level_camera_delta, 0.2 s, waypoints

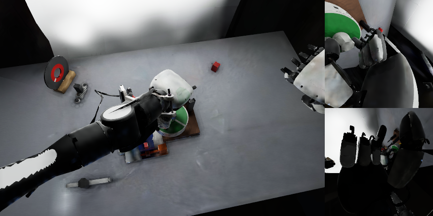R 321 421 251, -22 96 15, 63 26 -73, 35, tips 43 104 69, 46 44 74, 27 74 4, 40 74 -9, 51 73 -27. L 20 531 233, 42 86 -28, 55 0 83, 27, tips 35 -99 70, 35 -45 71, 12 -75 5, 24 -77 -10, 38 -77 -26. Camera 640, 0 90 43, 100 0 0

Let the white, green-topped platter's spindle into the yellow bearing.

R500500500500500500505t500500500i500501500 L499505500499500500473t500500500i500500500
